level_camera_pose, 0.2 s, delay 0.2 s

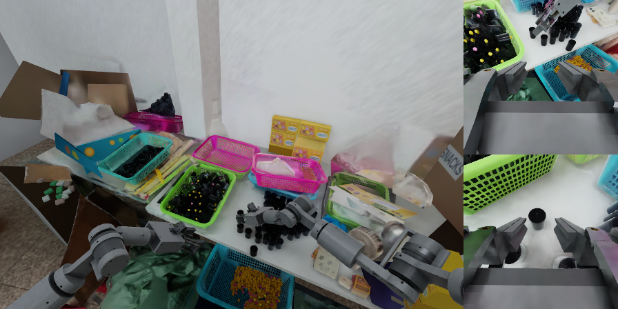R 59 830 630, -34 73 59, 87 0 49, 45. L -125 725 451, 52 73 44, 64 0 -77, 51. Base. Camera 872, 0 61 79, 100 0 0
R515707408466573559587500549045 L469681363552573544564500423051 B500500500

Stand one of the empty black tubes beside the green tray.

R513710409466573559587500549021
